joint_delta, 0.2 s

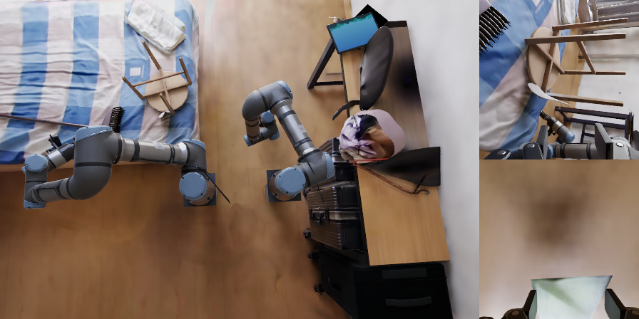R joints -69 -190 -91 39 85 190, 574 -159 64, 46 8 -88, -17 99 -1, 68. L joints 1 -134 -78 -119 55 72, 279 701 619, 59 -71 -40, 25 -30 92, 48. Camera -112 16 2006, 17 -1 -99, -5 -100 0

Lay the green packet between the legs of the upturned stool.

R475650345510538426460 L500500500500500500499
